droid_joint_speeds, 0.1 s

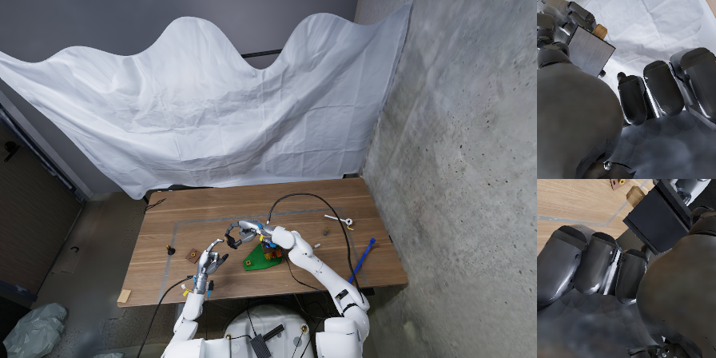R joints -31 -32 -33 -124 -2 -27 34, 456 127 297, -32 67 -67, -94 -32 14, 58, tips -77 -133 221, -77 -204 222, -31 -144 124, -10 -148 121, 4 -149 111. L joints 80 35 12 -103 -19 -38 8, 436 163 249, 33 -92 21, 94 31 -13, 68, tips -61 123 229, -60 204 230, -23 143 133, -4 147 129, 11 154 118. Camera -90 -40 1311, 67 -1 -75, -6 -100 -3

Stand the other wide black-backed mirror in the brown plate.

[0.00, 0.00, 0.00, 0.00, 0.00, 0.00, 0.01, 0.84, 0.000, 0.000, 0.000, 0.000, 0.000, 0.000, 0.000, 0.000, 0.000, 0.000, 0.000, 0.000, 0.000, 0.000, 0.000, -0.02, -0.02, 0.04, -0.07, 0.05, 0.09, 0.07, 0.25, 0.000, 0.000, 0.000, 0.000, 0.000, 0.000, 0.000, 0.000, 0.000, 0.000, 0.000, 0.000, 0.000, 0.000, 0.000]
